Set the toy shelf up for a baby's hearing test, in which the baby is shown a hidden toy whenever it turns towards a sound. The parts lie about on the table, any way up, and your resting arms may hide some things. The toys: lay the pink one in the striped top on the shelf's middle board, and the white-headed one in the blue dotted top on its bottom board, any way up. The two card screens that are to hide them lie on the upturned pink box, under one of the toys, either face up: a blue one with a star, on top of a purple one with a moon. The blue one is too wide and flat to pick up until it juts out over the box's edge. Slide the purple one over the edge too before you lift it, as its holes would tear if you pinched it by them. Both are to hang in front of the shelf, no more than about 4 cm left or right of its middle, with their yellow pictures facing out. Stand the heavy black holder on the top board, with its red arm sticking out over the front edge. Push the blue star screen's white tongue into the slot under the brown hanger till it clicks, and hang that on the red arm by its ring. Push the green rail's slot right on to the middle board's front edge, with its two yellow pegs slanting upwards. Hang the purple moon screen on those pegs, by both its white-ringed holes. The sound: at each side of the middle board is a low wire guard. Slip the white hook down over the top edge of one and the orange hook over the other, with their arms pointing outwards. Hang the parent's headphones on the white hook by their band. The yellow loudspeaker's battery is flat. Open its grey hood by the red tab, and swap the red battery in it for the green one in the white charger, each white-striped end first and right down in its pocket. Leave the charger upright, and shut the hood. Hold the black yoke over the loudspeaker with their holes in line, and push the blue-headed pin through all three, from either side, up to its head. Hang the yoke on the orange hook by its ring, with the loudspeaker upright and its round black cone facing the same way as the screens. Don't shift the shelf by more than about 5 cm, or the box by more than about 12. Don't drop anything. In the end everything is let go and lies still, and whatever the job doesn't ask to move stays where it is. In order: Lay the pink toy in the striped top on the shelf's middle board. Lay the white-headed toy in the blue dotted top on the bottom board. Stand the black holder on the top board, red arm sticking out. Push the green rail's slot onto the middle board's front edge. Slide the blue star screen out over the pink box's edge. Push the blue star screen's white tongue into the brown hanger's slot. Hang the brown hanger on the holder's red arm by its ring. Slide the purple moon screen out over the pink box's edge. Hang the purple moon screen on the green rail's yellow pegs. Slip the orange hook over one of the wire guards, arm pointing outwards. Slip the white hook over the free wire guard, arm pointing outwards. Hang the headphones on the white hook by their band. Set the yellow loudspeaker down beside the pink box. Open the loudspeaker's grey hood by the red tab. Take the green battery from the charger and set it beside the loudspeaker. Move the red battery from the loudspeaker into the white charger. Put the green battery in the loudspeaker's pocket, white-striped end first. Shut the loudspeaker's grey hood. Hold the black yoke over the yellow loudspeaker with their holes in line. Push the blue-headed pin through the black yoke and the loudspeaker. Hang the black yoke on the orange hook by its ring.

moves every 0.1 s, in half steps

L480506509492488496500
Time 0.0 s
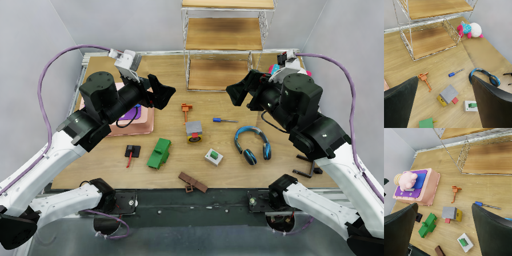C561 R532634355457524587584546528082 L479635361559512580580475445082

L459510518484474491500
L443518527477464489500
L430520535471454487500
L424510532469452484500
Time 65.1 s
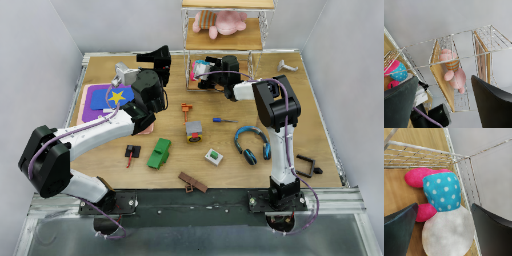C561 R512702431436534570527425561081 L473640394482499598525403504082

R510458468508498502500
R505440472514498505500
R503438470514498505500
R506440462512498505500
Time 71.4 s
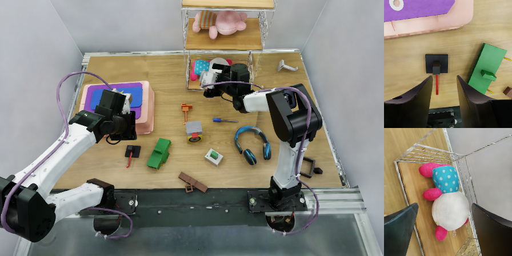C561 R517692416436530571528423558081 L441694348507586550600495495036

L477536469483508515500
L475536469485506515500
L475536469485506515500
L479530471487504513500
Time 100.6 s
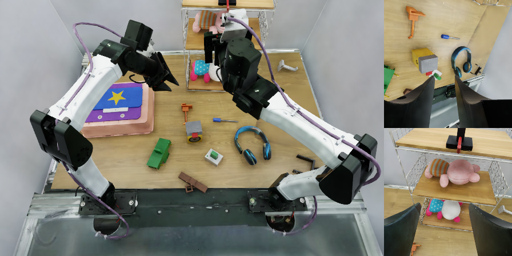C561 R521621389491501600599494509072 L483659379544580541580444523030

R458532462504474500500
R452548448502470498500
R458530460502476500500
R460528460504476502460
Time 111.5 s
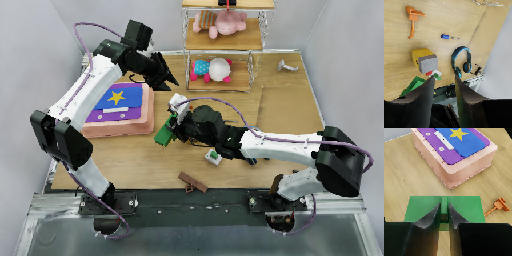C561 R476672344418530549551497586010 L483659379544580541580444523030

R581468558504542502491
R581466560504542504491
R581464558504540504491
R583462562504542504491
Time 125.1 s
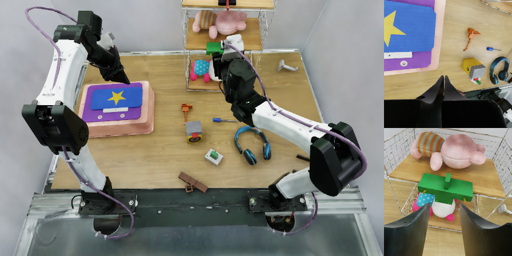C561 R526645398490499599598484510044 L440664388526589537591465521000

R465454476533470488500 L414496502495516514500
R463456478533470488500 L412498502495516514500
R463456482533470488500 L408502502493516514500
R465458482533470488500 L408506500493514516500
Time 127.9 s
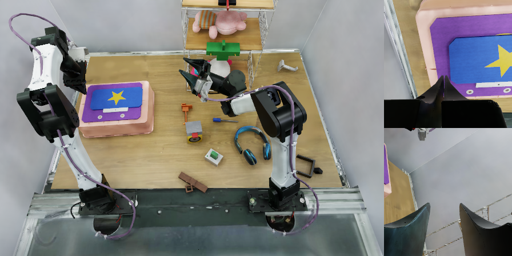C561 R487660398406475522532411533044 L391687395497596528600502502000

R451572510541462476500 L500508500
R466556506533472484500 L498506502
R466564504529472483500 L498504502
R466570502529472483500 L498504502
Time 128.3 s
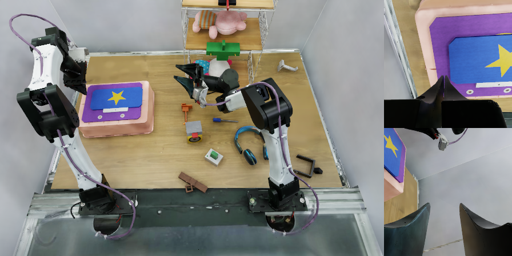C561 R482669399402481506520405525044 L391687395497596528600502502000

R466564506527474485500 L500504502
R468584506525476483500 L498504502
R468596506521476481500 L498504502
R470592509519478481500 L500504502
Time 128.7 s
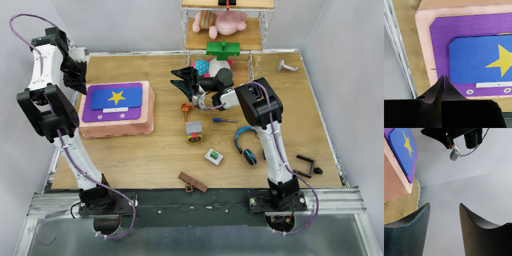C561 R477679400401488490511401510044 L391687395497596528600502502000

R472592509513478483500 L500504502
R476586505509482484500 L500504502
R480576505507484486500 L500504502
R484568503505488488500
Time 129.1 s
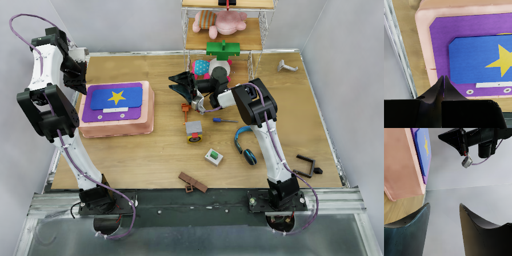C561 R475687400402495482505400503044 L391687395497596528600502502000

R486558505502490490500
R486554505500490490500
R488552505498492492500
R488552503496492492500
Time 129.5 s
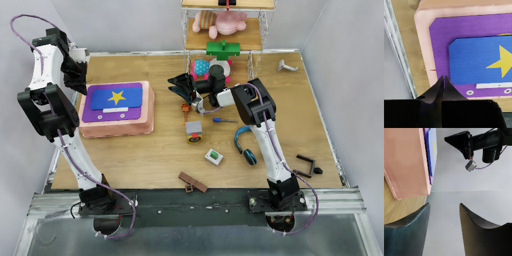C561 R474692401402499479502400498044 L391688395498596527600502502000

R488550501496492492500
R488550501496492492500
R488546501496492492500
R488540499494494494500
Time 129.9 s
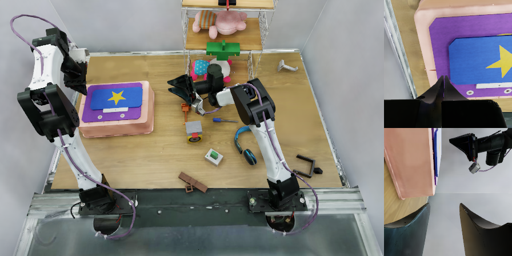C561 R474694402403501477500400495044 L391688395498596527600502502000

R490536498492494494500
R490532498490496496500
R490530498490496496500
R490528498492496496500
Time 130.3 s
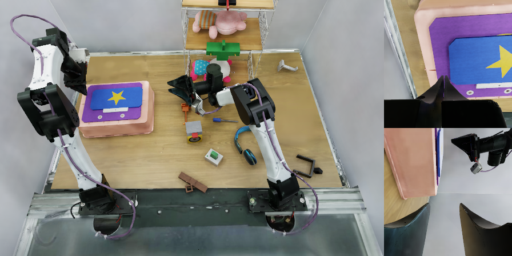C561 R474696402403502477499400496044 L391688395498596527600502502000

R490528498492496496500
R492524498492496498500
R494516496494496498500
R498506498
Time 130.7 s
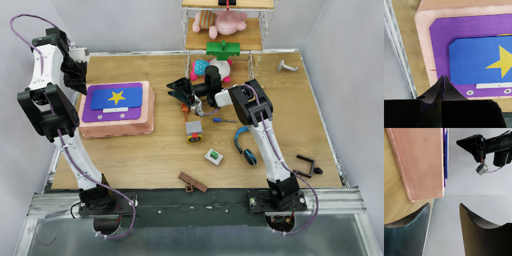C561 R473700401403502476498400498044 L391688395498596528600502502000

R500494498
R500490500
R502492500
R502492502
R500492502
R502494502
R502494502
R500494500
R500494502
R502494502 L496514500502498502500
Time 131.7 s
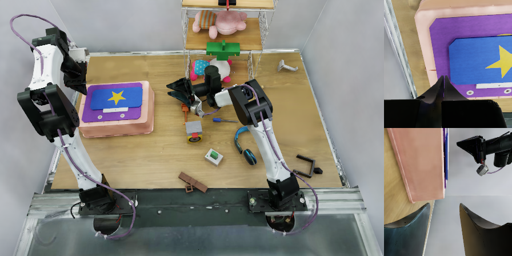C561 R473700401403503475498400499044 L391688395498596528600502502000

R500494502 L494526500
R500494502 L492536498
R502494502 L496536490500496500500
R502494502 L496528492
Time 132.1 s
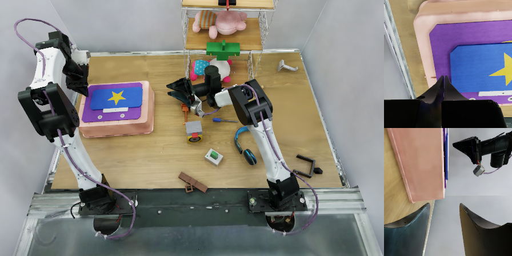C561 R473700401403503475498400499044 L391692396497596528600502502000

R500494500 L494522492
R500494500 L494516492
R500494502 L496512490
R500494500 L497512488
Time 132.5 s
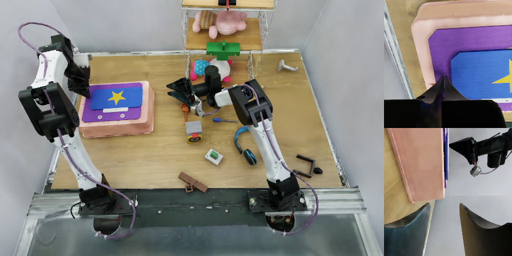C561 R473700401403503475498400499044 L390695397497596529600503502000

R500494500 L497512486
R500496500 L497512486
R500496500 L497508484
R500496500 L497502484
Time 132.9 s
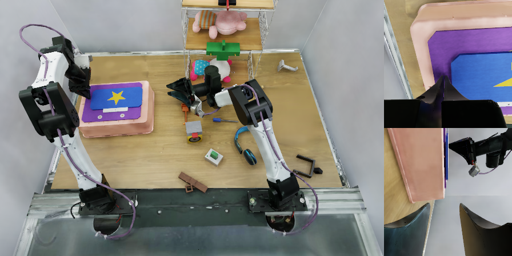C561 R473700401403503475498400499044 L390697397497596529600503502000

R502496502 L497502484
R500496500 L497502484
R500496500 L497502484
R500496500 L497502484
L499502486
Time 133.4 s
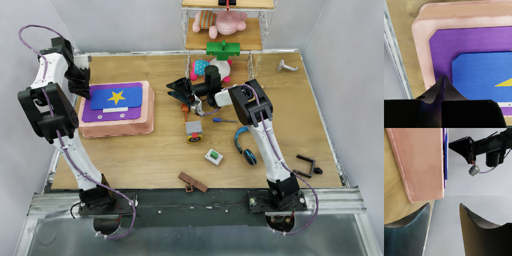C561 R473699401403502475498400499044 L390697397496595531600503503000

L501502488
L502502490
L502502492
L502502492
L504502492
L502502494
L504502494
L502502494
L502502494
L502502494
L502502494
L502502496
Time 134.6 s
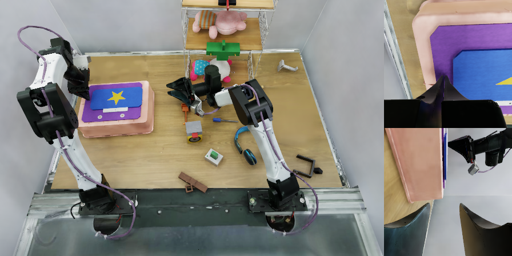C561 R473699401403502475498400499044 L390697396496595530600503504000

hold
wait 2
L510502502
L520502503
L530502503
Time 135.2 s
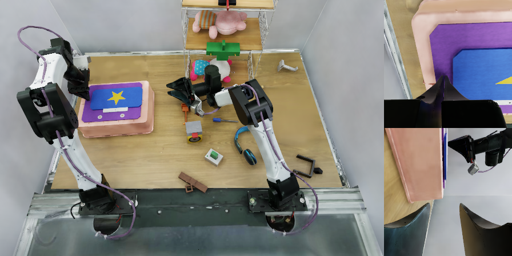C561 R473699401403502475498400499044 L390697395496596529600503504000

L540502504
L552502505
L560502507
L566502509
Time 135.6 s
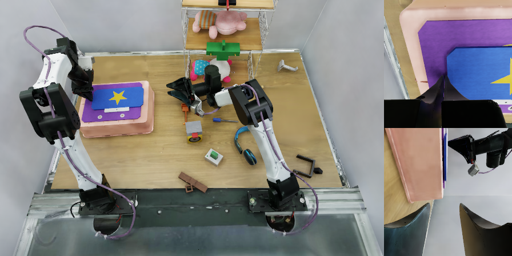C561 R473699401403502475498400499044 L394697394494596527600505505000

L567502513504502496500
L563502515506502496500
L557502517506502496500
L551502517506502496500
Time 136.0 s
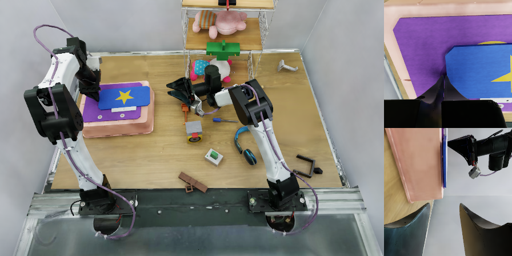C561 R473699401403502475498400499044 L401697394494596526600505504000

L539502518508502496500
L537502518508502496500
L537502520508502494500
L539502522508502494500
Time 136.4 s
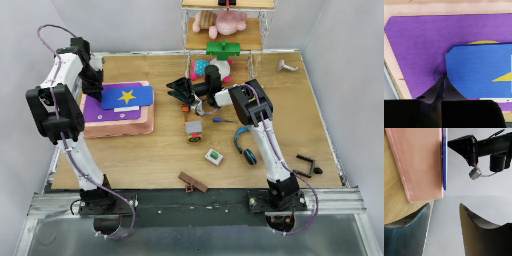C561 R473699401403502475498400499044 L403697394494596526600505504000

L541502522508502494500
L543502522508502494500
L539502522508502494500
L533502520508504494500
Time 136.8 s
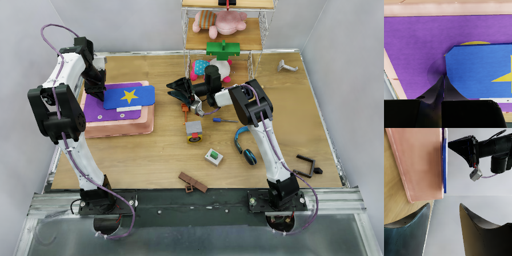C561 R473699401403502475498400499044 L405697394493596526600506505000

L529502519508504494500
L525502519508504494500
L525502519508504494500
L525502519508504494500
L523502519508504494500
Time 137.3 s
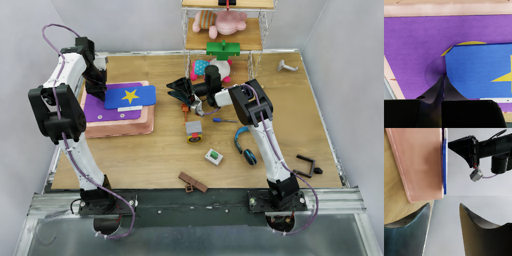C561 R473699401403502475498400499044 L407697394494596527600505505000

L519502519506502496500
L511502517506502496500
L505502514
L498502510
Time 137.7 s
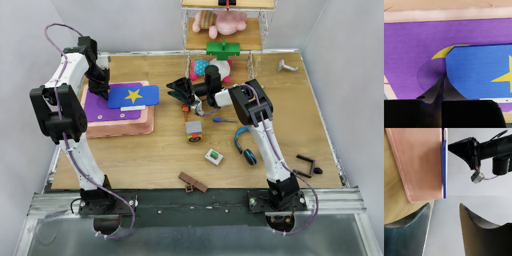C561 R473699401403502475498400499044 L410697396496596529600503503000

L494502508
L492502504
L492502502
L490502500
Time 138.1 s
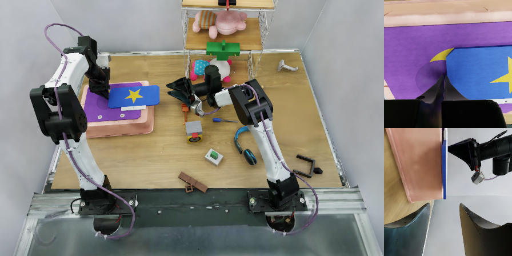C561 R473699401403502475498400499044 L410697397498595530600502503000

L490502498
L492502498
L494502498
L496502500
L496502500
L496502500
L496502500
hold
hold
L496502500
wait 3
R496502508500498500500 L490486502
R493504512 L482474503500498502500
R491504514502496500500 L480468503
R491506514 L484460497
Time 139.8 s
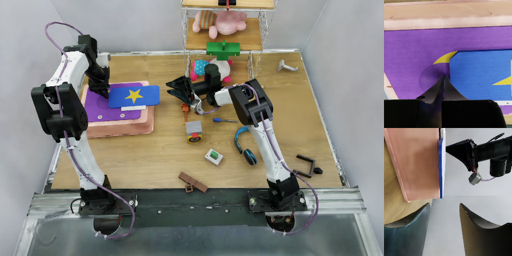C561 R472698402403502475498400497044 L409697398496596529600503503000

R494514510 L490454494
R496524504496496498500 L496450494
R498526502494496498500 L498450494
R498526502496496498500 L498452492
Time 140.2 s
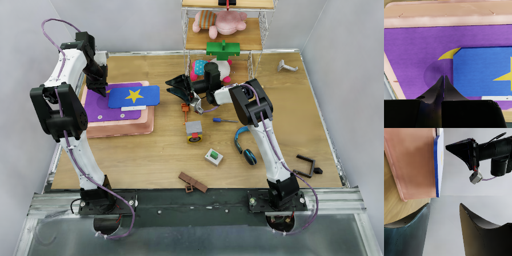C561 R472696403403502475499400496044 L408694397495596528600504504000

R498526502 L498454490
R498524500 L500452490
R500518500 L500456492
R500508498 L500460494504500496500
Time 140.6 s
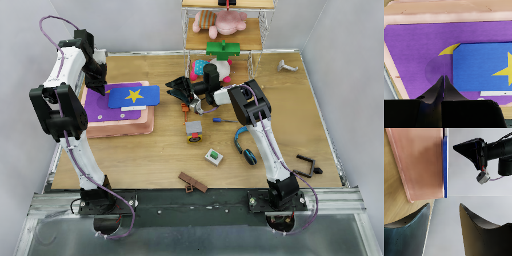C561 R471700403404502474498400499044 L408692397495596528600504504000

L500466494504500496500
R500496500 L498468494
R500496500 L500470496504500496500
R500496502 L500472498504500496500
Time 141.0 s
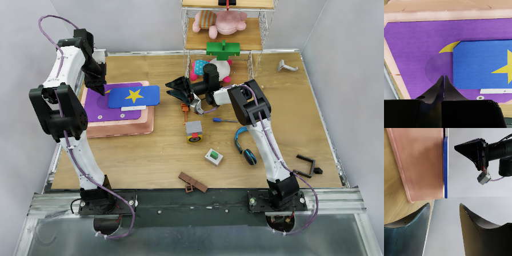C561 R471700403404502473498400499044 L408690397495596527600504504000

L500474498506500496500
L500480498504500496500
L502484496
L504484498
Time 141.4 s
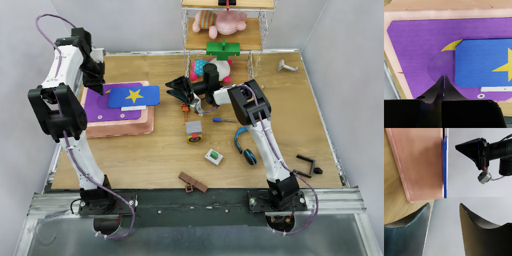C561 R471700403404502473498400498044 L407690396495596527600504504000

L506484500
L504484502
L502486502
L502492502
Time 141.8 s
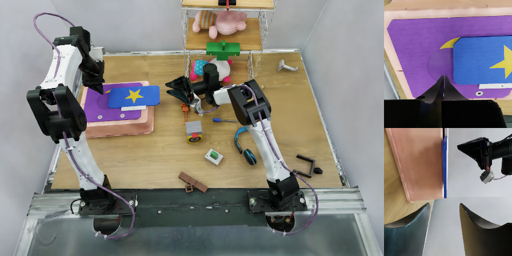C561 R471700403404502473498400498044 L407687396496596529600503504000

hold
L500504502
L500506502
L500504502
L500504502
L500504502
L500504502
L500504502
L500504502
L500504502
R484500499498502500500 L500504502
R470500499 L500504502
R458500500496504500500 L500504502
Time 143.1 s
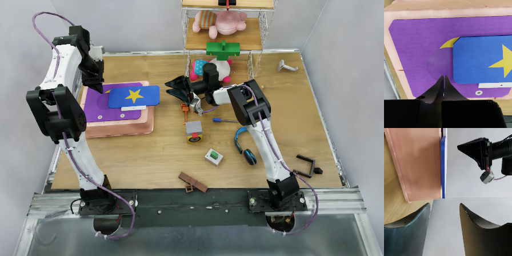C561 R470698403404502473499400497044 L408687396496595530600503504000

R448506497494504498500 L500504502
R458514496492504496500 L500506500
R466518498490504496500 L500506500
R474520503492504496500 L500506500
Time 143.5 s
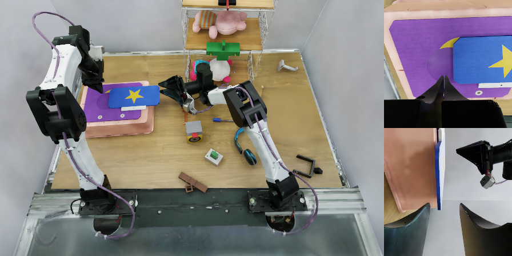C561 R464697402404502472498400497044 L407687396496595530600503504000

R476518507494504498500 L500506500
R478520503492504498500 L500506500
R478520499492504498500 L500506500
R476518497492504498500 L500506500
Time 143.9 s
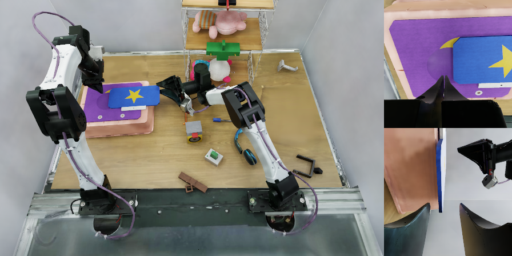C561 R462698402404502473498400498044 L407687396496595530600503504000

R474512499494504498500 L500506500
R474510501 L500504500
R480512501494502498500
R486514501494502498500
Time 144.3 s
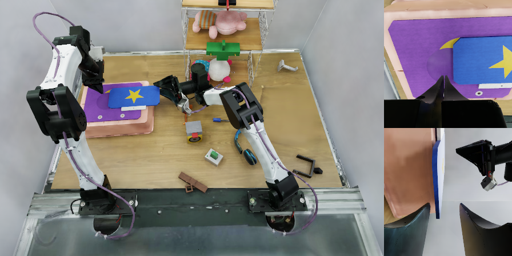C561 R459697402404502473499400497044 L407687396496596529600503504000

R492518502492502498500
R494520500492502498500
R494518500492502498500
R494514500494504498500
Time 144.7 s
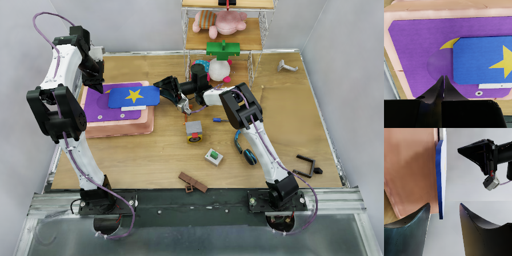C561 R459699402404502473498400499044 L407687396496596529600503504000

R494510500
R494504500
R496502498
hold
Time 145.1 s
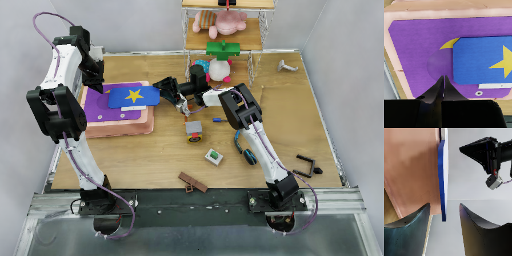C561 R458699402403503474497400501044 L407687396496596529600503504000

hold
hold
hold
hold
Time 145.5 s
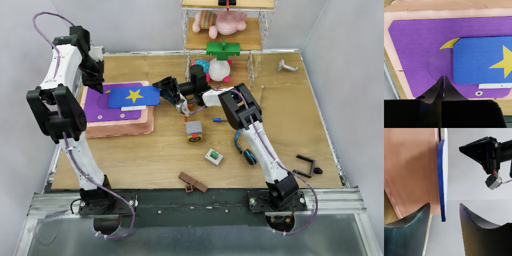C561 R458699402403503475497400500044 L407687396496596529600503504000

R502504498
R502504498
R502504498
R502504498
R502504498500498500460
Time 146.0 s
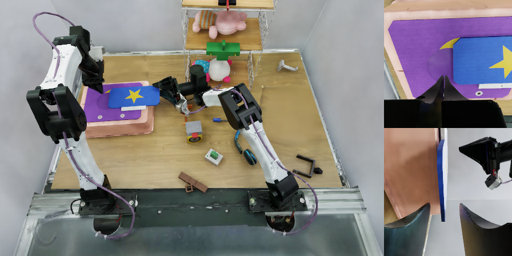C561 R458699402403502475497400500038 L407687396496596529600503504000

R502504500500500500460
R502502500500500500469
R502506500
R502506500
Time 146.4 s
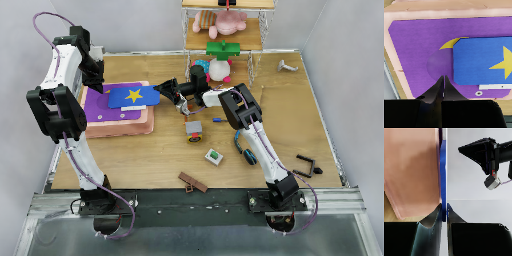C561 R458699402403502475498400499004 L407687396496596529600503504000

R500504502
R500504502
R500504502
R500504502
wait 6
R502472500 L523464479509494488500
R502440498502500500497 L548428458517486479500
R502430498 L563410443521482471500
R502418498 L569390441528478467500
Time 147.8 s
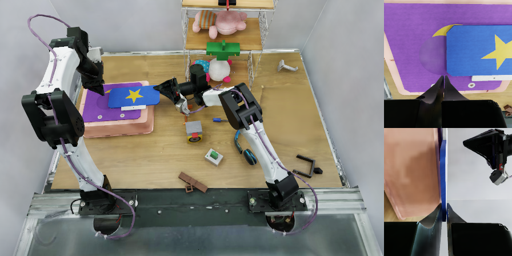C561 R458699402403503475496400502004 L411682391501594533599496510000

R502418498 L564400453526480469500
R504412494506502504497 L568424453520480467540
R506404490508504506497 L571444449516480465540
R508402490510506506497 L566456451514482467534
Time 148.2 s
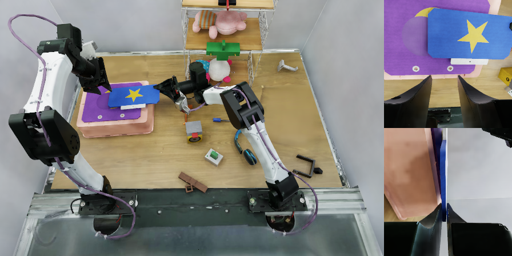C561 R459697402403505475494400506004 L419671383509590542597482518039

R513396485510510508497 L569446449518480465500
R515396481510514510497 L568436451522480465500
R515400479509514512497 L564444455522480467500
R515394479513516515497 L566448451522480467500
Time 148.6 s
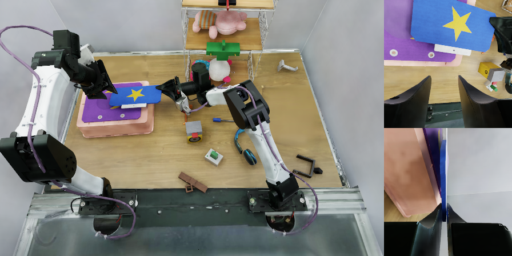C561 R461695399402506481492401513004 L428664375516585550592468525040

R515388477517518517497 L568452451522478465500
R513388475517516517497 L562460459518482469500
R522378469517522517497 L564458457520480467500
R530374463517528519496 L566458457522478465500
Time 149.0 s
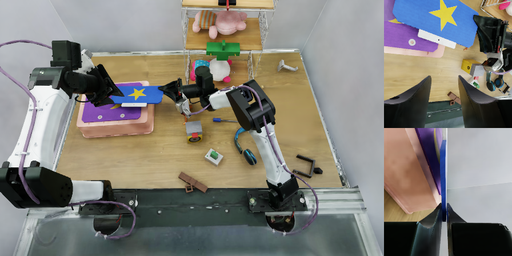C561 R464693397401506489492402517004 L435660368520579558585457529040

R530382465517526519496 L556470463518480469500
R538376464517530521496 L558466459520478467500
R546376462515536521496 L556464463522472465500
R542392464513532519496 L548476470517476471500
